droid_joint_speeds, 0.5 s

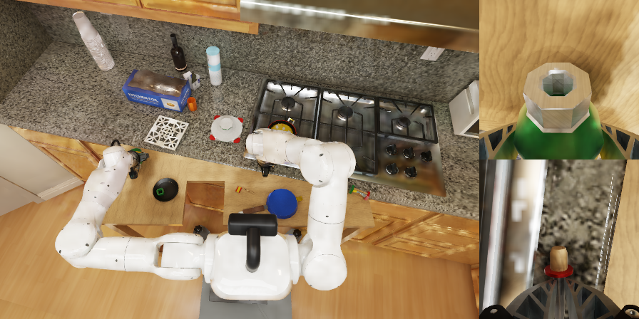R joints -134 90 120 -97 -88 -37 -28, 448 -71 6, 20 -15 -97, -98 5 -21, 8. L joints 84 6 -71 -94 63 -42 -26, 467 532 11, 50 17 -85, -30 95 1, 50. Camera -111 20 1102, 47 3 -88, 3 -100 -1

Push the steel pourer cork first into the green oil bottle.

[0.00, 0.00, 0.00, 0.00, 0.00, 0.00, 0.00, 1.00, -0.04, 0.25, -0.11, -0.04, -0.36, -0.11, -0.08, 0.54]
